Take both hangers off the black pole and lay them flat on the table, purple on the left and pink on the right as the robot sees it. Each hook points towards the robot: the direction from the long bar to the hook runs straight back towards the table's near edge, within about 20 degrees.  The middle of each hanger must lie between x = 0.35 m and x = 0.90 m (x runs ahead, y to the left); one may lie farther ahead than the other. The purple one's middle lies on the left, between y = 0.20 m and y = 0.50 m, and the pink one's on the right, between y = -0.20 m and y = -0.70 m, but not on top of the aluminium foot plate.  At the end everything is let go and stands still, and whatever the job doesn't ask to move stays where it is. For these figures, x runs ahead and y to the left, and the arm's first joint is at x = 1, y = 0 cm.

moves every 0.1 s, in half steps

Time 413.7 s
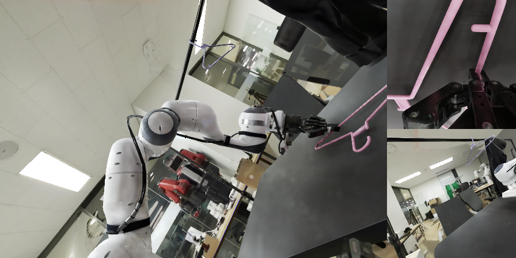C490 R624583413521588457590500544006e529453394

R522510500494500494494
R522506500494498496494
R522504500494498496494
R522504500494498496494
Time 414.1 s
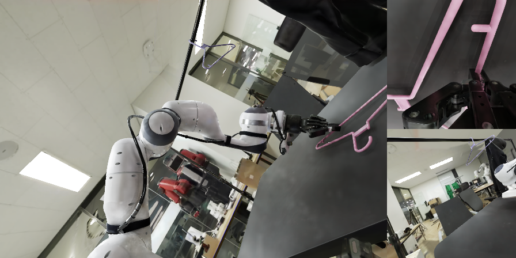C490 R625584413522588457590499544006e529454395

R518506501494498496494
R512506501
R506504500
hold
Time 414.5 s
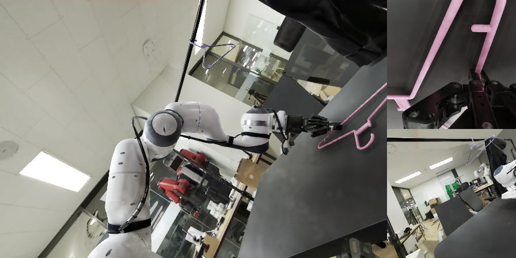C490 R627585413524586456589499545006e530456396

R498496496
R496496494
R496496496
R494496496
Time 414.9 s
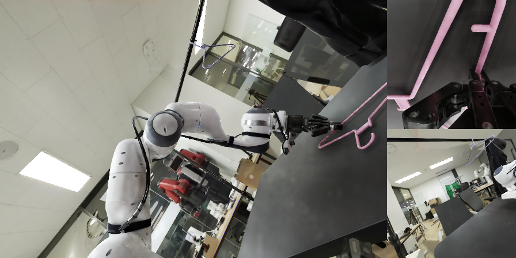C490 R628585413524586456589499545006e530456396

R494496498
R496496500
R496496500
R496496500
R496496500
R496496500
R496496500
R496496500
R496498502
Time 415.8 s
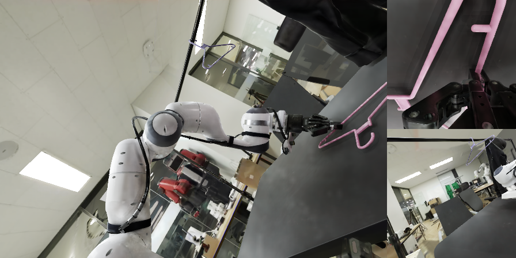C490 R628585413524586455589499545006e530456396

R496498502
R494500502
R494500502
R494500500
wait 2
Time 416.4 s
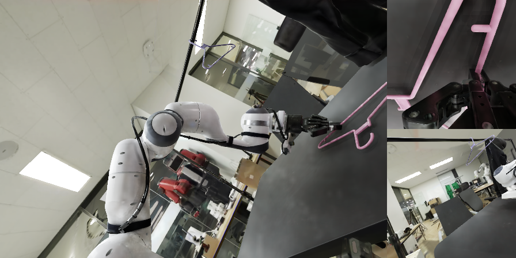C490 R627585413524586455589499545007e530455396

hold
hold
R502500500500502500540
R502500500500500500540
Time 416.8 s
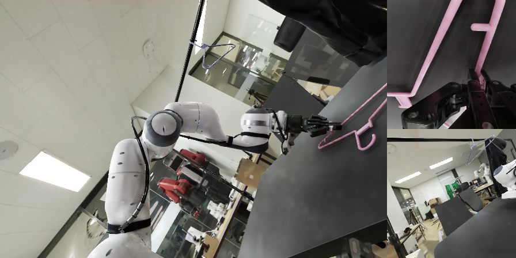C490 R627584413524586455589499545013e530455396

R502500500500500500540
R502502500500500500531
R502502500500500500522
R502502500500500500513
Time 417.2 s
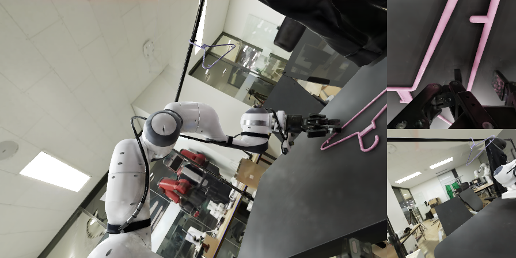C490 R627584413524586455589499545047e530455396

hold
hold
hold
R498456506496496504500
R495408512490494505500
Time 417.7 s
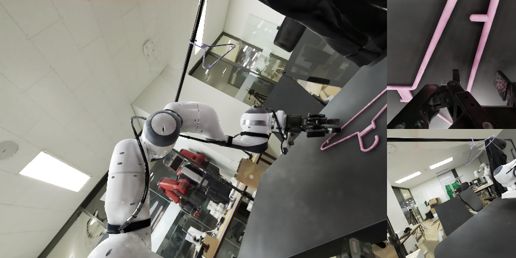C490 R627583413524586454589500545049e529454397

R494366522481486509500
R492342529473480512500
R490346531467474516500
R488362531461470519500
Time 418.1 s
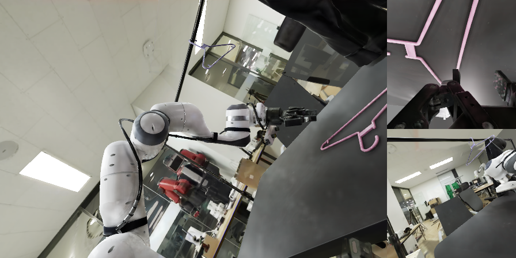C490 R628560416525579445585510552049e524446400

R492378529458470521500
R500388526458468521500
R510390525458468521500
R519388521457468519500
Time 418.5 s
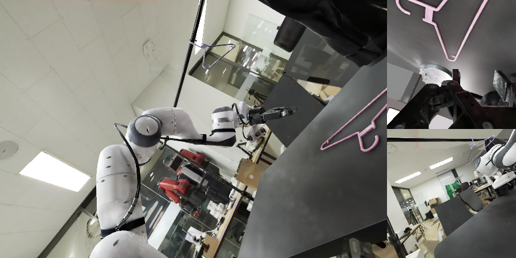C490 R626543420526569433574530560049e520441407

R524386522455466519500
R526384524455466517500
R526384526455466517500
R524382526455466517500
